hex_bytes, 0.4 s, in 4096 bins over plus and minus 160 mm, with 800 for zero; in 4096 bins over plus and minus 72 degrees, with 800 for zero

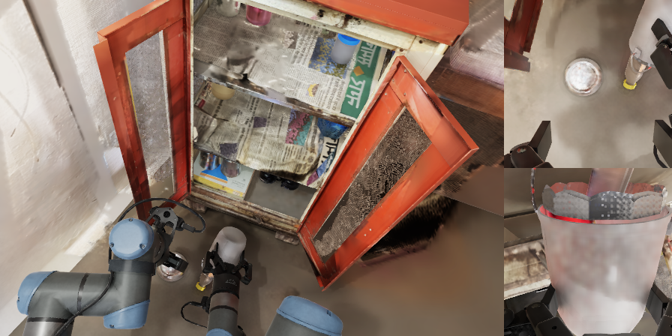R 79 1092 418, 7 32 95, -96 -24 15, 78. L -102 973 341, 11 97 23, 91 0 -41, 88. Camera 1254, 11 83 54, 99 -13 0

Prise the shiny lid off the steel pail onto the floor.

8867CF8287DE7277448FF800800800800800800000
